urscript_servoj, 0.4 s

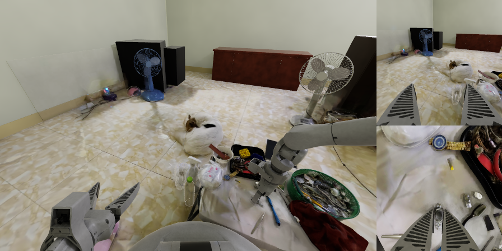R joints 43 -58 -128 -96 87 -49 0, 449 -310 19, 7 6 -100, 63 -78 0, 21. L joints 128 -3 -7 -164 -5 16 -6, 337 246 280, 94 -3 -34, -2 -100 2, 119. Base. Camera 35 25 711, 84 -1 -55, -1 -100 0
servoj([0.7502, -1.0127, -2.2322, -1.6826, 1.5149, -0.8594, 0.0059]) # right
rq_move(210) # right
servoj([2.2378, -0.0467, -0.1292, -2.8692, -0.0951, 0.2806, -0.1096]) # left
rq_move(3) # left
set_base([0.000, 0.000, 0.0000])

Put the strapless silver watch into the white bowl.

servoj([0.7949, -1.0240, -2.2271, -1.7057, 1.5330, -0.9042, 0.0033]) # right
rq_move(214) # right
set_base([0.000, 0.000, -0.0005])
